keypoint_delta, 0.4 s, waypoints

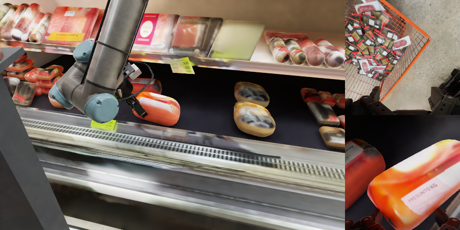R -123 467 741, 37 85 37, 54 13 -83, 88. L -641 -288 -279, -47 88 -8, 14 -2 -99, 87. Camera 508, 0 55 83, 100 0 0

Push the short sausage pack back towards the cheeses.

R539500490503500500501500500
